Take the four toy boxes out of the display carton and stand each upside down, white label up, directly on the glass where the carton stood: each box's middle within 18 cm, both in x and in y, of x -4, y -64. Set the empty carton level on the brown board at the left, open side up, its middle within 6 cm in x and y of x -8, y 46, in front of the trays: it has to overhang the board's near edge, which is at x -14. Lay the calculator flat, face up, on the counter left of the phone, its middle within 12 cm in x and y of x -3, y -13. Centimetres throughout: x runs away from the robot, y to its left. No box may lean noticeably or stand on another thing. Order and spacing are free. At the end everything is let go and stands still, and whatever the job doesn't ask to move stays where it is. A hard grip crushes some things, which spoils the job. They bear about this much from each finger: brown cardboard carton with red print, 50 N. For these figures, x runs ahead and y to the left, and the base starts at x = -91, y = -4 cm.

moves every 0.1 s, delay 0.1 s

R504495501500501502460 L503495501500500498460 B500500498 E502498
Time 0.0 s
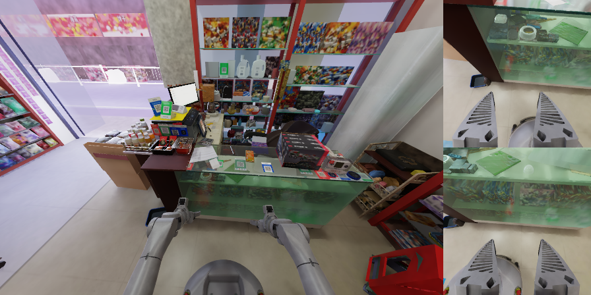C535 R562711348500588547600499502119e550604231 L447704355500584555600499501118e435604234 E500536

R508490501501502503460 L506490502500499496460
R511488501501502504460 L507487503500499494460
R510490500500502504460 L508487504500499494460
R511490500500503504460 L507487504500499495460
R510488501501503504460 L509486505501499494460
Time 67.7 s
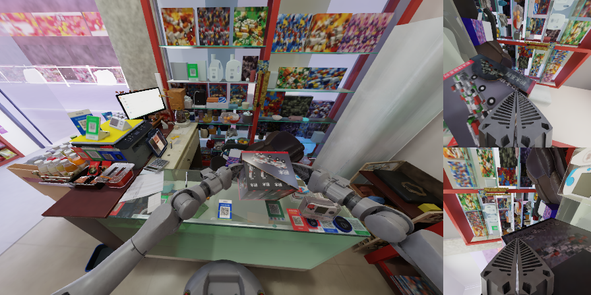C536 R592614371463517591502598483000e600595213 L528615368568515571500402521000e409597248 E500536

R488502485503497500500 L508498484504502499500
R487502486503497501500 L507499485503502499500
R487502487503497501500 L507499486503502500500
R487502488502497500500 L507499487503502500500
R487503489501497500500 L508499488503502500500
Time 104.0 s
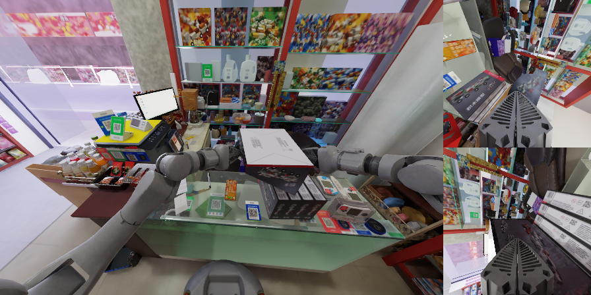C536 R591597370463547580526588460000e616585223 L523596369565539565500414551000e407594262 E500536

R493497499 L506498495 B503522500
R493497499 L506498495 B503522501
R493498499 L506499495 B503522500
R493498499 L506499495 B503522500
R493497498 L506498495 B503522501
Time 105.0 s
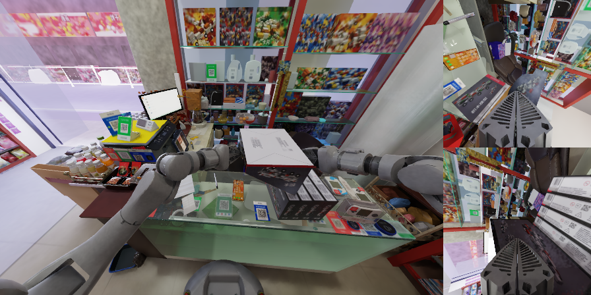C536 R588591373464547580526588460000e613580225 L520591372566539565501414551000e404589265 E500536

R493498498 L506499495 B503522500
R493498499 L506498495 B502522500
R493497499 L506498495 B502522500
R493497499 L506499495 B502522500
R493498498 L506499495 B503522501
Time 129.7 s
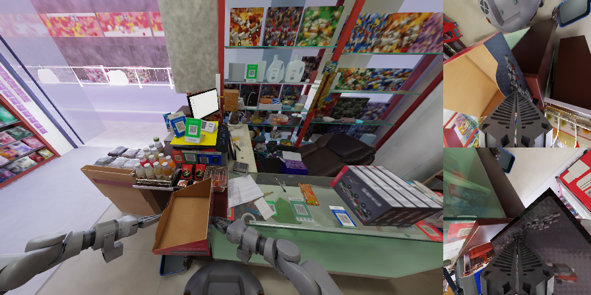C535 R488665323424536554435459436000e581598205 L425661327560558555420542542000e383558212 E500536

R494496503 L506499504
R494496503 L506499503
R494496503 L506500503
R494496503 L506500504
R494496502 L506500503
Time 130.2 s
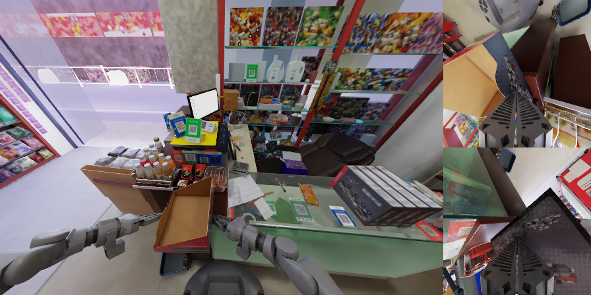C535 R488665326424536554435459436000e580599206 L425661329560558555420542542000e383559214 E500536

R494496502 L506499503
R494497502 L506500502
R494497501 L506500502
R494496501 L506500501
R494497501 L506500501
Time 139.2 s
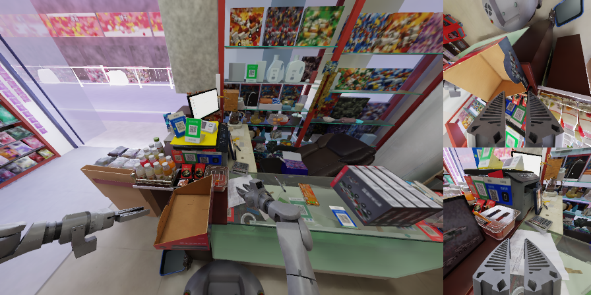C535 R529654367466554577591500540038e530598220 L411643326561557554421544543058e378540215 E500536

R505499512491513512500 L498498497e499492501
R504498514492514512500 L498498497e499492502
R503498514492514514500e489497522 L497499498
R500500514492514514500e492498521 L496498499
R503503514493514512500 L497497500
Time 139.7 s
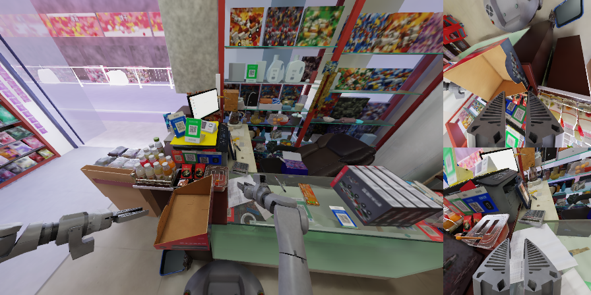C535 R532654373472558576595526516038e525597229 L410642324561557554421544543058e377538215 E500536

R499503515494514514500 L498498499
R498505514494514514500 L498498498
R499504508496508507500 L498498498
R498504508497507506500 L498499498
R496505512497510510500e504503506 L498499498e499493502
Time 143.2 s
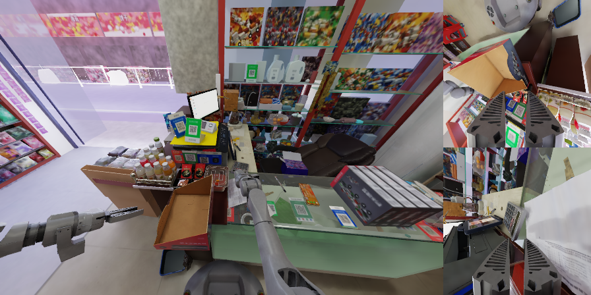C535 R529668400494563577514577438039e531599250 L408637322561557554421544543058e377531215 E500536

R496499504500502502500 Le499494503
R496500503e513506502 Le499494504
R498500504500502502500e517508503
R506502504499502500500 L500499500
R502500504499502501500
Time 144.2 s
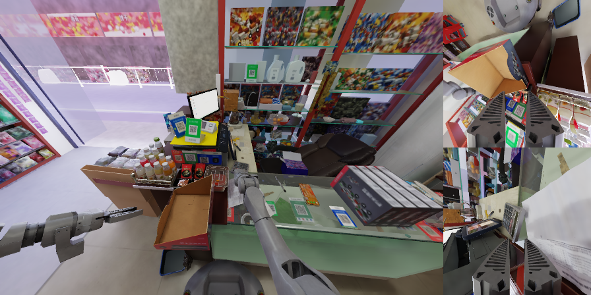C535 R529669402496564577505577436039e537602252 L407636322561558554421544542058e377530216 E500536

R497499501
R497499501
R498499501
hold
hold
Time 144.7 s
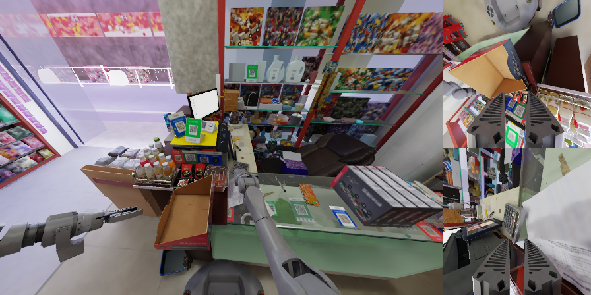C535 R529668403496564577505577436039e537602253 L407636322561557554421544542058e377530216 E500536

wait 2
R500504505
R500507510
R502507513
R502504511
R501504511e508500512
R501505512e509500514
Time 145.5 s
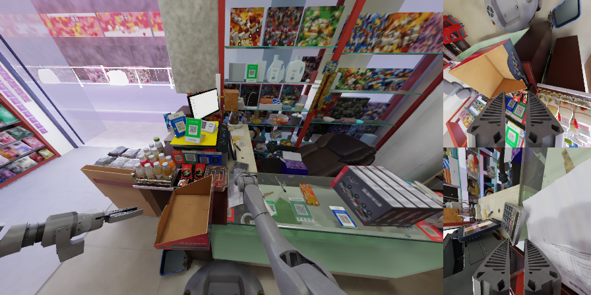C535 R528672407495564577505577436039e537601257 L407636322561557554421544542058e377530216 E500536

R507506513
R504505512
R501502507
R502501507
R501503508
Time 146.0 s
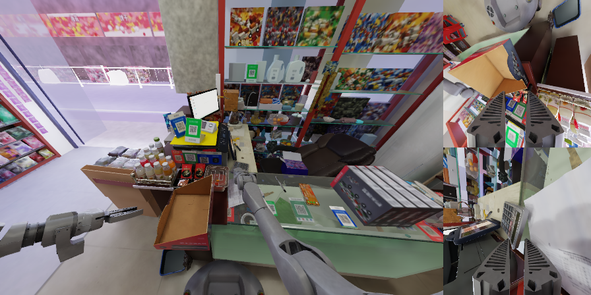C535 R529675411496564577506577436039e540600262 L407636322561557554421544542058e377530216 E500536

R501504508
R500503507e505499509
R500502507e506499508
R505501508
R503501507
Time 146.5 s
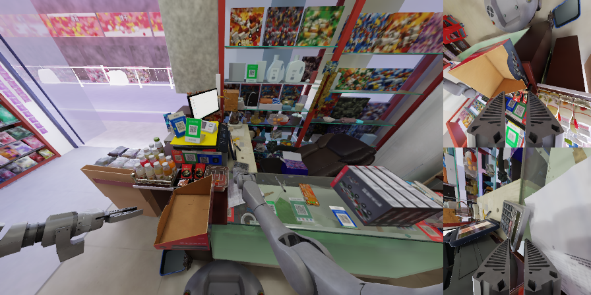C535 R529677414496564577505577436039e541599266 L407636322561557554421544542058e377530216 E500536

R501501504
R500501504
R500501504
R500500504
R499500504
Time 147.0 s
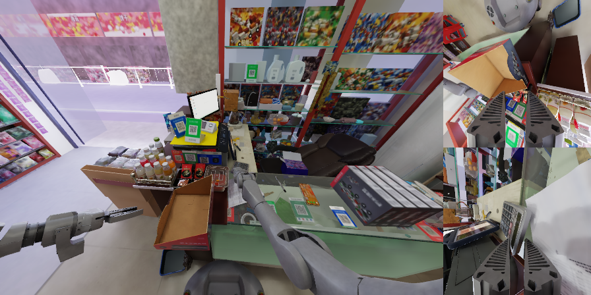C535 R530678415496564577506577436039e541598268 L407636322561557554421544542058e377530216 E500536

R499501504
R499501504
R500500504
R500499503e505500503
R499499503502500501500e505502501
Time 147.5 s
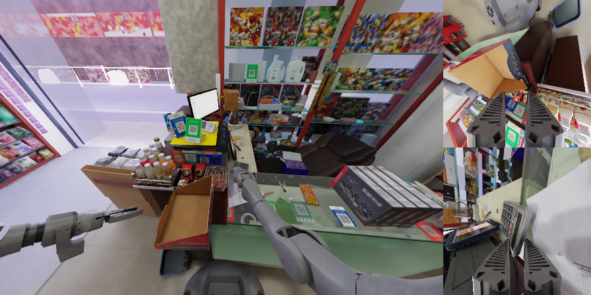C535 R529679417496564577506577436039e541597270 L407636322561557554421544542058e377530216 E500536

R504500504504501500500
R502501503504501500500
R500503501504500500500
R499503500504500501500
R498504500504500501500
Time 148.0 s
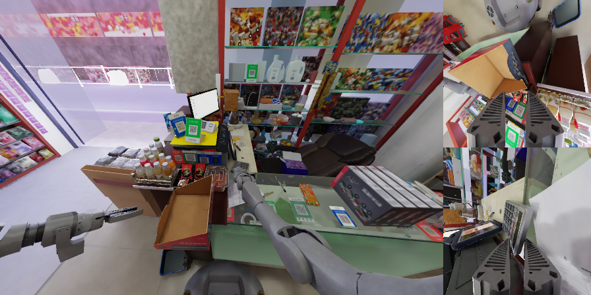C535 R530678419496559581505581441039e541598270 L407636322561557554421544542058e377530216 E500536

R498503499
R498503500508500501500
R498502501515500501500
R498507497509500501500
R498506496
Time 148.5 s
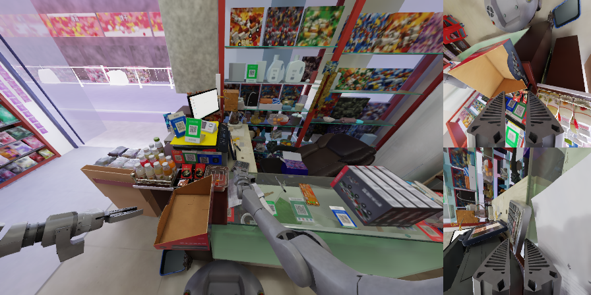C535 R530678420496546589505589454039e541598269 L407636322561557554421544542058e377530216 E500536

R498501499
R498501499
R498501499
R498501499
R499501499
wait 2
R500501499500500500461
R500501499500500500461
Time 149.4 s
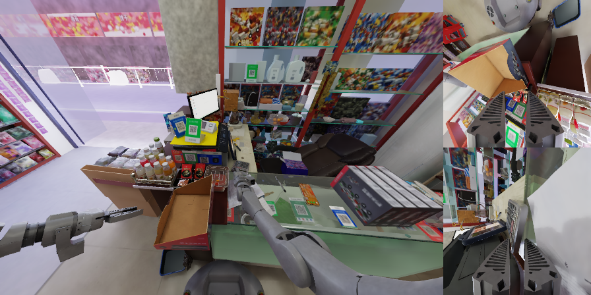C535 R529679419496545589504589455030e540598268 L407636322561557554421544542058e377530216 E500536

R500500500500500500480
R500502499500500500481
R500502499500500500481
R500502499
hold
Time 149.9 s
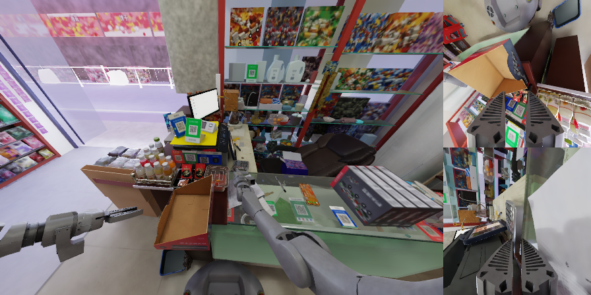C535 R529678420496545589504589456020e540598268 L407636322561557554421544542058e377530216 E500536

hold
R501496498502502504490
R502490497504504508490
R501485497506504509490
R502483496505502506490
R504484495503501503490
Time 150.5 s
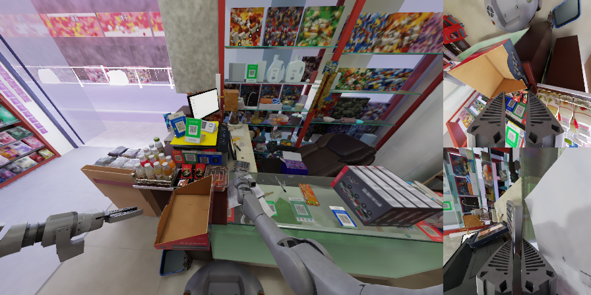C535 R530676418495540591493591459019e540599264 L407636322561557554421544542058e377530216 E500536

R507485494
R508485494
R509484494502501500490
R509484494
R509487495
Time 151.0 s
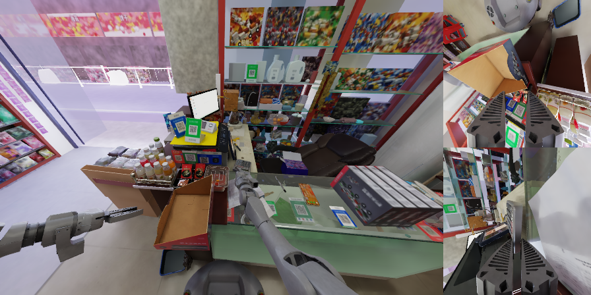C535 R532670414495539592490591461019e542602257 L407636322561557554421544542058e377530216 E500536

R507491499
R505495501
R504495503
R504495503
R504495503
R504494503
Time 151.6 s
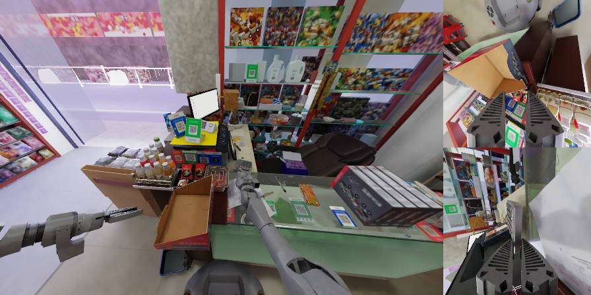C535 R533669412495539592490591461019e543603254 L407636322561557554421544542058e377530216 E500536

R503495503
R501497502
R501498501
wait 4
R503500496
R507500491500499501490
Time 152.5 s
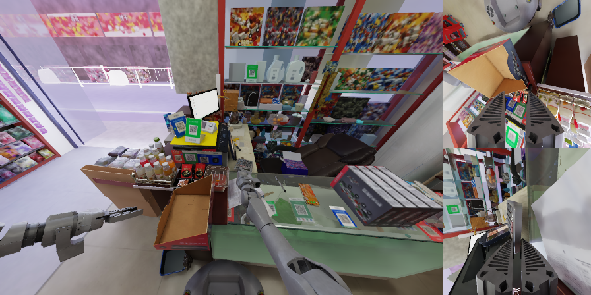C535 R534667413496538593491592462019e543604253 L407636322561557554421544542058e377530216 E500536

R509503487
R509504486
R508504485499498500490
R508504485
R508504485
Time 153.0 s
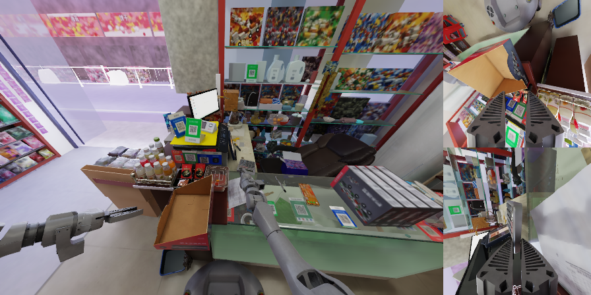C535 R539666408495537593491592462019e547605248 L407636322561557554421544542058e377530216 E500536

R505504488
R505504488500498501490
R506504487
R509504485
R508503486
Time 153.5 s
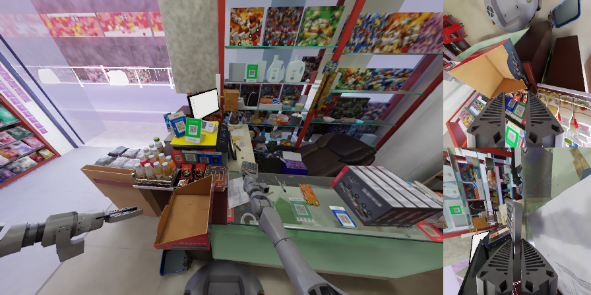C535 R543667402493537593492592462019e551607242 L407636322561557554421544543058e377530216 E500536

R508503486499498500490
R507503486
R507503485
R505503487
R506504487499498501490
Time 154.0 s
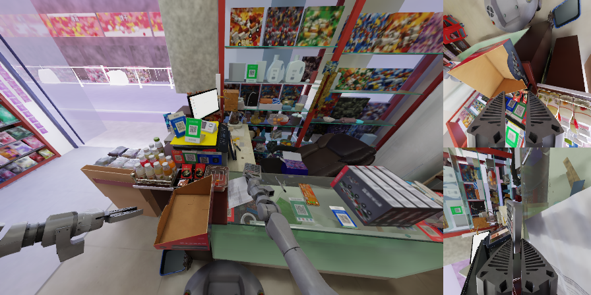C535 R548667397492537593492592462019e555607236 L407636322561557554421544543058e377530216 E500536

R507503487
R508503486
R507503485500498500490
R507504485
R507503486e504499488
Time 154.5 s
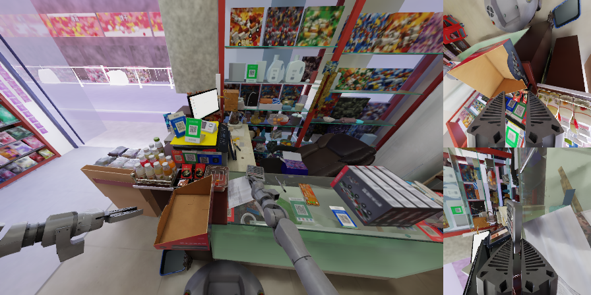C535 R552667391490537592493592462019e558607230 L407636322561557554421544543058e377530216 E500536

R507502486499498501490
R505502488
R505503487
R506503487
R507503486500498501490
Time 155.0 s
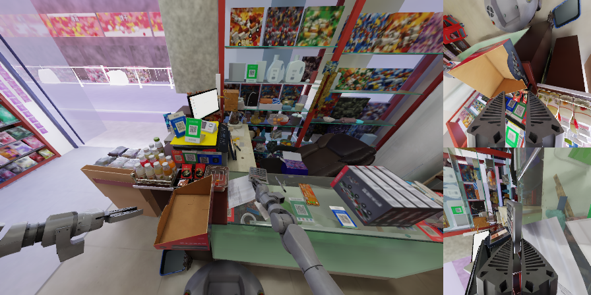C535 R556667386489537592493592462019e561607225 L407636322561557554421544543058e377530216 E500536

R507502486
R507502485
R507502486499498500490
R507502486
R506502488e502498491
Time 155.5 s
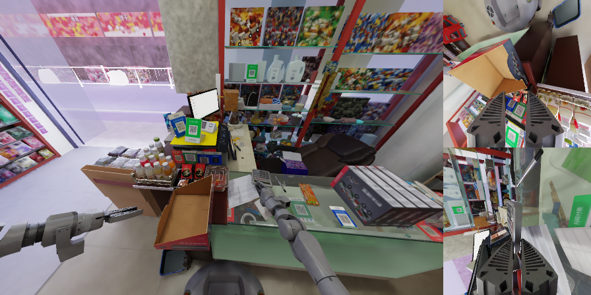C535 R561667380487537592494592462019e565606220 L407636322561557554421544543058e377530216 E500536

R505502487
R505502486500498501490
R506503486
R507503486
R506502486499498500490
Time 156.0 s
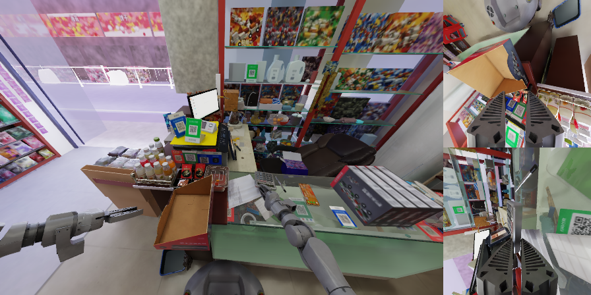C535 R565667375486537592495592462019e568605216 L407636322561557554421544543058e377530216 E500536

R507501486
R508501486
R505502487
R505502487500498501490
R506501487
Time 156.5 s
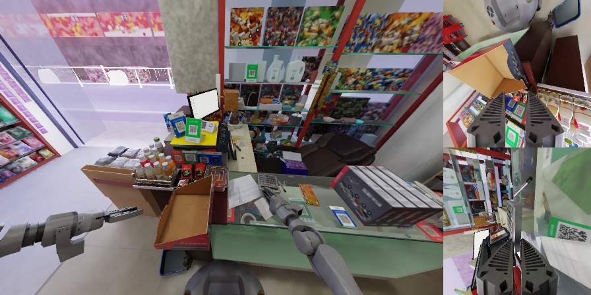C535 R569667369484538591496592461019e571603212 L407636322561557554421544543058e377530216 E500536

R508503486
R507502486499498501490
R507501486
R507501486
R507501486500498500490
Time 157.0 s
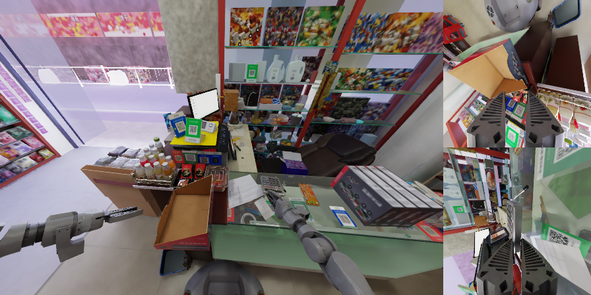C535 R574667363482538591496592461019e575601208 L407636322561557554421544543058e377530216 E500536

R506501488
R506502487e501497493
R506503486e501497493
R506503485499499501490
R507502486
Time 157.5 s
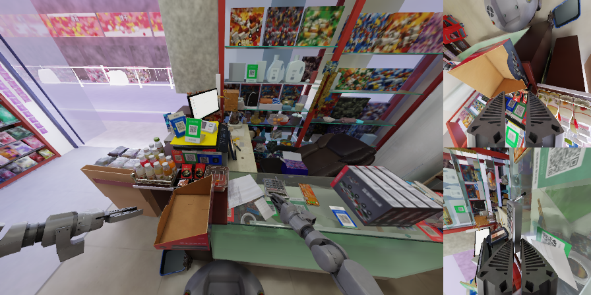C535 R578667358481538591497592461019e577599205 L407636322561557554421544543058e377530216 E500536

R508501486500498501490
R507501486
R508503485
R506502487499499500490
R506502487
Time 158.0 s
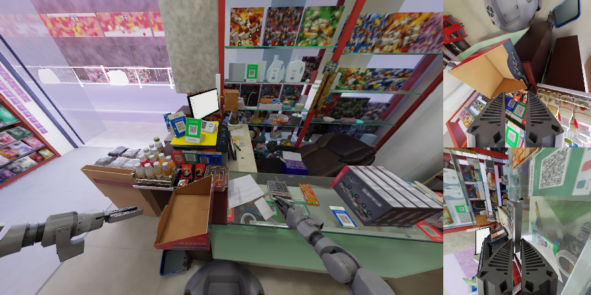C535 R583667352480537590497592461019e580597201 L407636322561557554421544543058e377530216 E500536

R506501487500498501490
R507501486
R508503485
R508503486499499501490
R508503486499498501490
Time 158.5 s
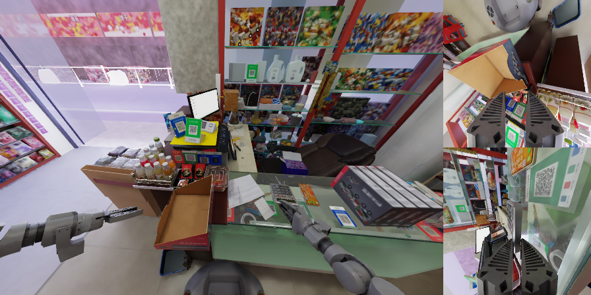C535 R587667347478537590498592461019e583594199 L407636322561557554421544543058e377530216 E500536

R508502486
R505502489e501498496
R505504489
R506507488
R508508486500499500490
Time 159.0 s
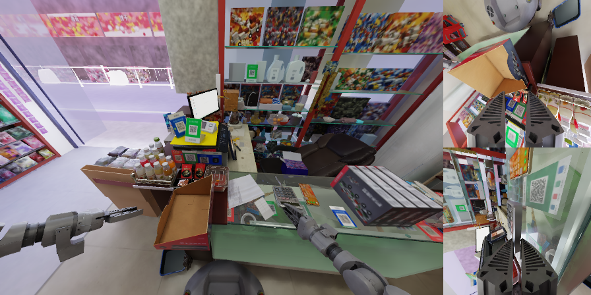C535 R591668342477537590498592461019e585593197 L407636322561557554421544543058e377530216 E500536

R508508487
R507507488
R505506490
R505507491
R504508492
